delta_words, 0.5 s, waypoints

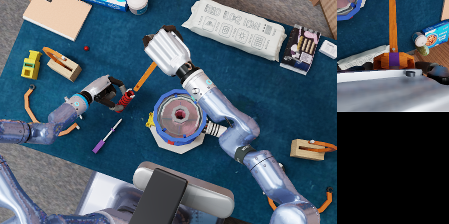R -2 965 331, -1 93 36, -80 -23 55, 67, tips -23 64 137, -29 148 136, -29 84 76, -47 87 73, -63 88 64. L -145 1239 243, 87 32 -36, 22 40 89, 29, tips 32 83 134, 38 131 131, 36 85 76, 53 87 71, 71 91 66. Camera 1363, 0 99 17, 100 0 0

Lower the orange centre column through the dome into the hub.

R left 4 down 3 near 2 tipnear 1 tipleft 1 close 45t500500500i500500500 L right 2 up 1 near 1 ccw 1 close 29t500500500i500500500
